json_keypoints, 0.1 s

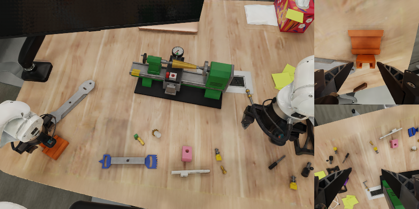R 351 -285 207, 0 0 -100, 26 97 0, 80. L 290 440 42, 10 25 -96, -93 37 0, 64. Camera 81 -15 802, 47 6 -88, 13 -99 0
{"right": {"points": [350.8, -284.8, 327.4, 337.8, -333.2, 207.5, 363.9, -237.0, 207.2]}, "left": {"points": [278.6, 410.6, 157.3, 251.2, 455.5, 41.6, 329.2, 424.7, 41.5]}}

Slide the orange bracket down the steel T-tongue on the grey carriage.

{"right": {"points": [350.9, -284.6, 327.5, 338.0, -333.2, 207.7, 364.1, -237.1, 207.3]}, "left": {"points": [278.2, 411.3, 150.6, 250.7, 456.5, 35.1, 328.2, 425.7, 34.7]}}
